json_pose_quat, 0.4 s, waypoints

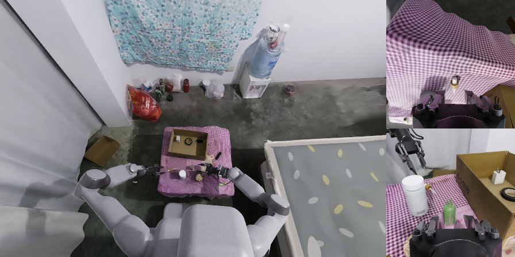R 456 -14 67, 23 83 -50, 96 -26 0, 46. L 421 235 54, 26 -66 -71, 93 36 0, 34. Camera 78 26 1446, 46 1 -89, 7 -100 2
{"right": {"position": [0.456, -0.014, 0.067], "rotation": [0.302, -0.688, -0.526, -0.398], "gripper": 0.046}, "left": {"position": [0.421, 0.235, 0.054], "rotation": [0.315, 0.520, 0.763, -0.217], "gripper": 0.034}}

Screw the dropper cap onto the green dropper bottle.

{"right": {"position": [0.467, 0.036, 0.037]}, "left": {"position": [0.438, 0.198, 0.013], "rotation": [0.314, 0.520, 0.764, -0.216]}}
